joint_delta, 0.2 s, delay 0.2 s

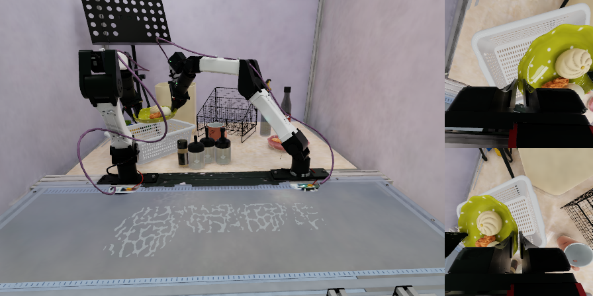R joints 56 133 138 -49 10 28, 343 180 188, 52 49 -70, 48 -85 -23, 9. L joints 6 60 59 -56 -5 -26, 239 332 176, 53 14 -84, 50 -85 17, 11. Camera -816 3 429, 93 -3 -36, -4 -100 -1

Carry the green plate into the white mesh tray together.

R495521380631468520491 L527525389608491528489
